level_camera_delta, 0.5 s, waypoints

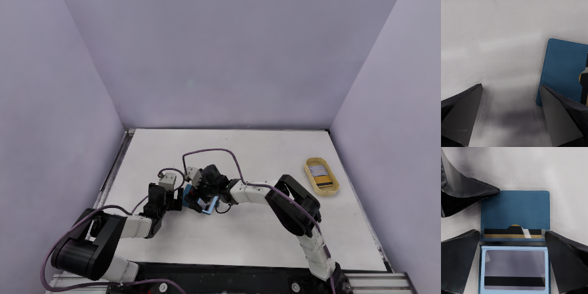R -117 829 453, -76 59 28, 35 1 94, 91. L -229 832 455, 6 50 86, 99 9 -12, 85. Camera 857, -1 75 66, 100 1 0

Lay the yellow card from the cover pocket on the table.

R498501502500500500501 L500502499498499501501
